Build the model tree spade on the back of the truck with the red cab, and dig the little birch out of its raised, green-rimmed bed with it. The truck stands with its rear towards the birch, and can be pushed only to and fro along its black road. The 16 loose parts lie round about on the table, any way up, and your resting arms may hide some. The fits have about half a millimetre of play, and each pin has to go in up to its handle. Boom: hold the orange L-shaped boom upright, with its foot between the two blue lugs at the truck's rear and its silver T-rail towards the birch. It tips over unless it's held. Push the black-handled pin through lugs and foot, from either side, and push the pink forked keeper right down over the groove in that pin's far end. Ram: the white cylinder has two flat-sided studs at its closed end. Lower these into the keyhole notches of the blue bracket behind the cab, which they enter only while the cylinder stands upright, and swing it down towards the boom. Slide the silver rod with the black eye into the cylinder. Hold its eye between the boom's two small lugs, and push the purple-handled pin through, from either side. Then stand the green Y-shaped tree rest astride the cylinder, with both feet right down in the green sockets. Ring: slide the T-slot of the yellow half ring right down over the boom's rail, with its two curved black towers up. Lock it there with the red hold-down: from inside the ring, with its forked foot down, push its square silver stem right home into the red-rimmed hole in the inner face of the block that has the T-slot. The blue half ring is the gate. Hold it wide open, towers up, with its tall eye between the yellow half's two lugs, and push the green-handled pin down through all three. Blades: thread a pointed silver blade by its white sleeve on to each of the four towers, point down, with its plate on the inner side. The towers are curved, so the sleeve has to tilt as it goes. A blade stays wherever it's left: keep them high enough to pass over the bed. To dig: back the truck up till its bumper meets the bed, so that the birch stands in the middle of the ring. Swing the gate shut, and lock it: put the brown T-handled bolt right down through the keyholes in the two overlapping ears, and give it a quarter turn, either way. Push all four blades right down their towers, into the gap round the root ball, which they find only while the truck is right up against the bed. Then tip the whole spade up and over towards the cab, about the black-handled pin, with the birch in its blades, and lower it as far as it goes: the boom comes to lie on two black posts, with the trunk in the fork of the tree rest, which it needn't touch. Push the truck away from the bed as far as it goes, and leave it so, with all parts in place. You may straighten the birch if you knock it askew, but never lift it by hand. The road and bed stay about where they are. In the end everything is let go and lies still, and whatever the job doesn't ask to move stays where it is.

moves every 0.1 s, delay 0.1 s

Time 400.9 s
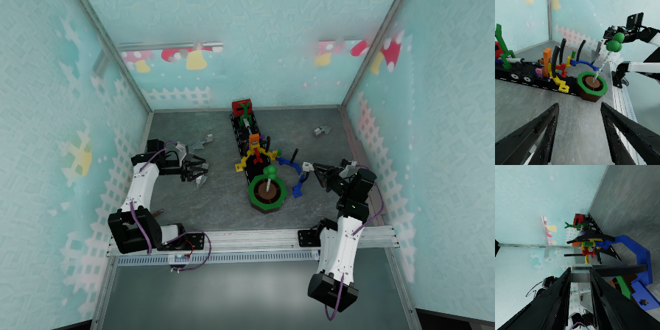C562 R562685347445526579528595488025 L456686348592532522530474408057

R500491501
R501492501
R501494501
R501496500
R501496500
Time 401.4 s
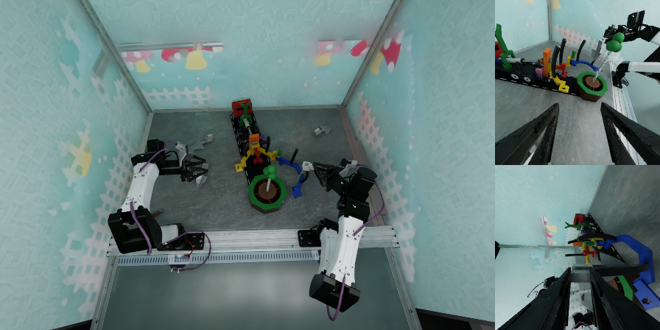C562 R561683347445527579528595487025 L456686348592532522530474408057

R501496500
R501496501
R501496501
R501495501
R501495501
R501495501
R501495501
R501495501
R501496501
R501496501
R501497501
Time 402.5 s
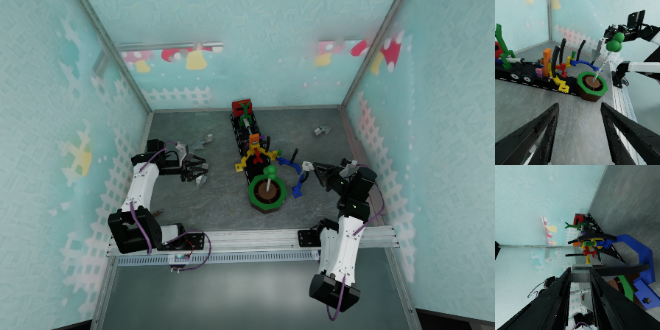C562 R561683347445527579528595486025 L456686348592532522530474408057

R501497501
R500498500
R499498500501500498490
hold
R499498499
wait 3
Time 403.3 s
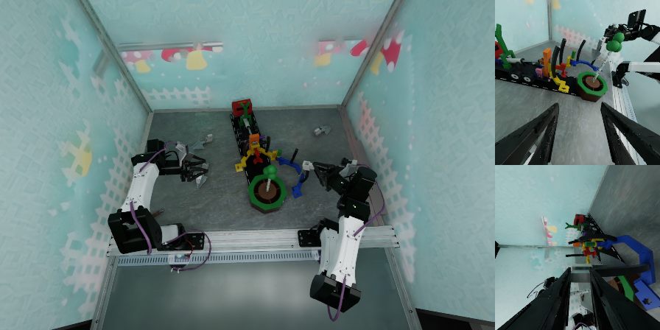C562 R561683347446527579528595487025 L456686348592532522530474408057

R500503499
R500506499
R501508499
R501511498
R501513498
R501516498
R501514499
R501511499
R501508499
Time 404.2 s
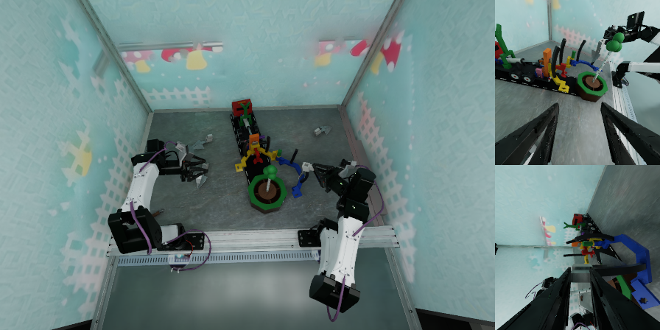C562 R561685346446528579529595486025 L456686348592532522530474408057

R501508499
R501508499
R500508499
R500508499
R499508499
R499508499
R500508499
R500507499
R499507499
R500507499
R499507499
R500507499
R500507499
R500507499
R499507499
R499507499
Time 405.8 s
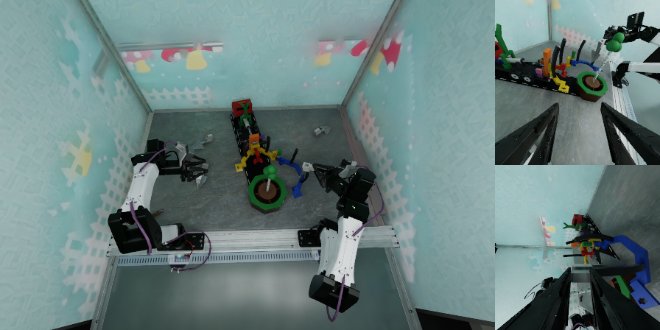C562 R562685347446528580529595487025 L456686348592532522530474408057

R499507499
R499507499
R499507499
R499507499
R499507499
R500507499
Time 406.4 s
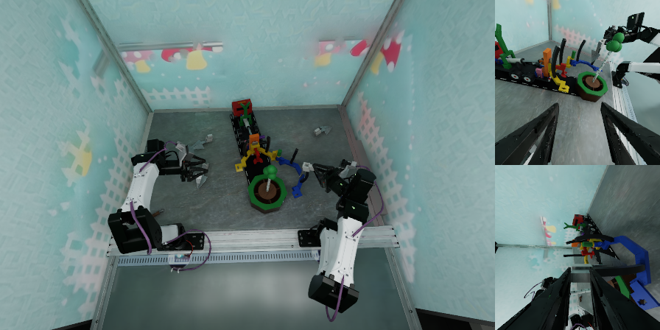C562 R561685346446527580530595488025 L456686348592532522530474408057

R500507500
R500507500
R500507500
R500507500
R500509499496500501490
R501512499495501502490
R502514499494501502490
R503516498494501502490
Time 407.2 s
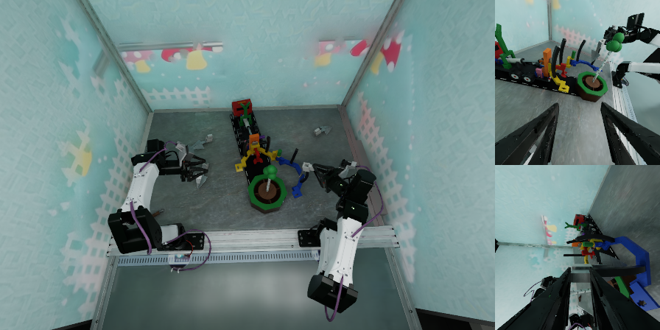C562 R561685346446526580530595490025 L456686348592532522530474408057

R504518498495501502490
R505519498496501503490
R504517498497501504490
R502514497499500505490
R503516497500500506490
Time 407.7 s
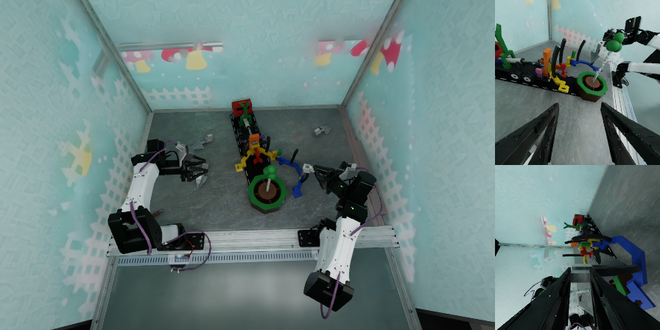C562 R563687346445525580528595490025 L456686348592532522530474408057

R504517497499501507490
R503515498499501507490
R501508499500500506490
R500503499500500504490
R500503499499500503490
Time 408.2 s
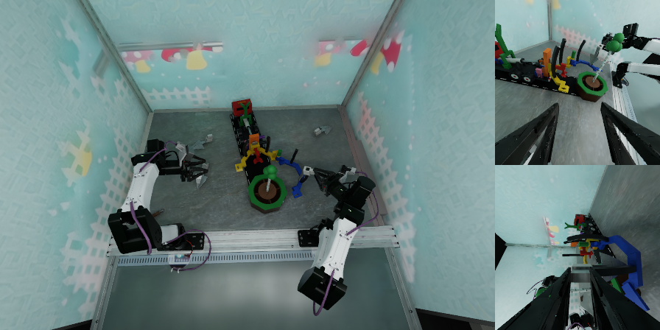C562 R564692346444520580523597493025 L456686348592532522530474408057

R500503499498500503490
R500503499498500502490
R500503499498500502490
R500503500498501502490
R500502500498501502490
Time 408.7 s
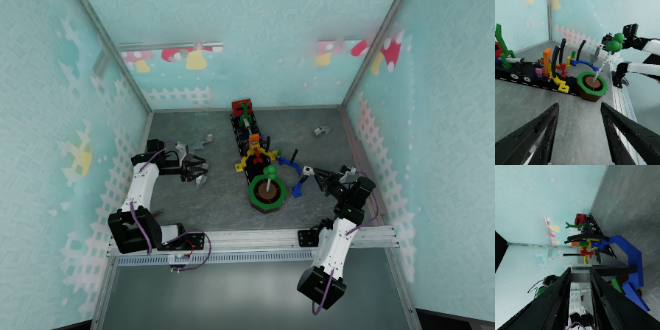C562 R564692346443519580523597493025 L456686348592532522530474408057

R500502500498501502490
R500503499498501502490
R500503499
R500503499498501502490
R500502500498501502490
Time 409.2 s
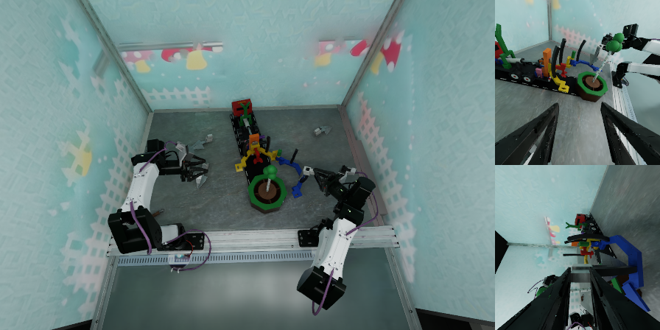C562 R564692345443519580523597493025 L456686348592532522530474408057

R500502500498501502490
R500502500498501502490
R500502500498501502490
R500502500
R500502500
R500502500
R500502500
R500502500
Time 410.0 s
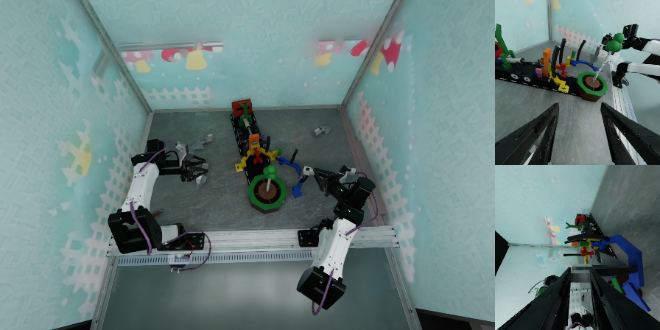C562 R564692345443519580522597493025 L456686348592532522530474408057

R500502500
R501502500
R501502500
R501502500
hold
R500501500 L498495512498499504500
R500500500 L496490524495498507500
R500500500500500500526 L494486538493495512500
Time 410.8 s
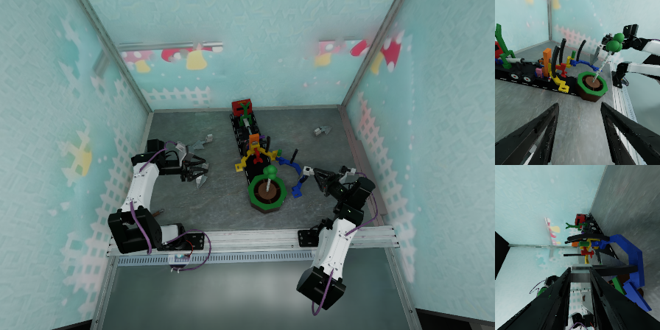C562 R564692345443519580521597492025 L456685349592533522531474408057

R500500500500500500526 L493487546490493515500
R500500500500500500524 L493493540489492515500
L492496541487490516500
R500498500 L490499542486488517500
R500498500 L491500538487488515500
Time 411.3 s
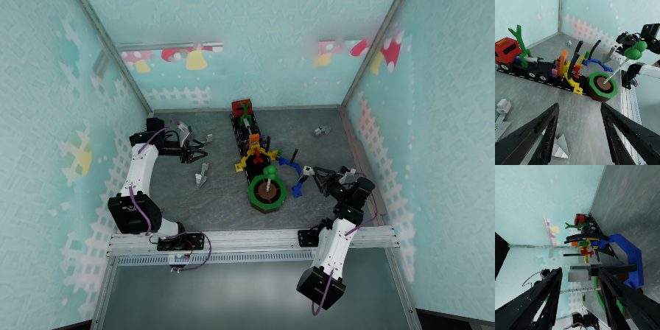C562 R564693345443519580521598492050 L454678365585547524539473412057

R503497495 L491502540487486516500
R506496491 L491504541487484517500
R506495490 L492504534489486515500
R505491487 L491505537490483515500
R502487484502495500500 L490508538489480516500
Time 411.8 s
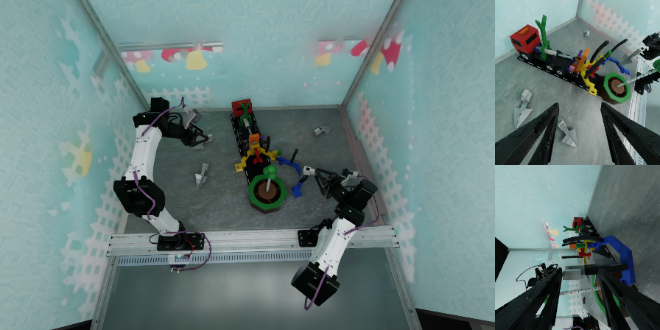C562 R567694344446520582520597489050 L453676379573563528555471421057

R503486484502495500500 L490507545490477517500
R501488484502495501500 L491508548491475518500
R495489484504494501500 L490512545491473517500
R493488484505494501500 L489513542492471517500
R494485485506495501500 L490514539494470516500
